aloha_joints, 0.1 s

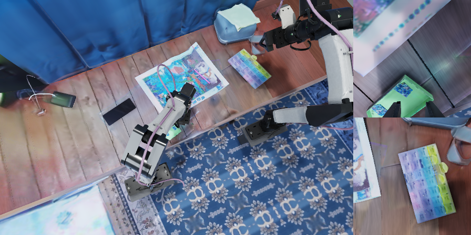R joints -13 75 92 -78 -5 -10, 282 -359 313, 49 -2 -87, -3 -100 1, 90. L joints -51 102 66 -56 0 -19, 189 78 64, -2 2 -100, -53 -85 -1, 18. Camera -13 179 931, 24 -11 -96, -40 -92 1
[-0.882, 1.777, 1.147, -0.978, 0.001, -0.327, 0.20, -0.231, 1.310, 1.598, -1.359, -0.092, -0.183, 1.00]

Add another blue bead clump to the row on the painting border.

[-0.835, 1.604, 0.949, -0.928, 0.003, -0.746, 0.19, -0.231, 1.310, 1.598, -1.359, -0.092, -0.183, 1.00]
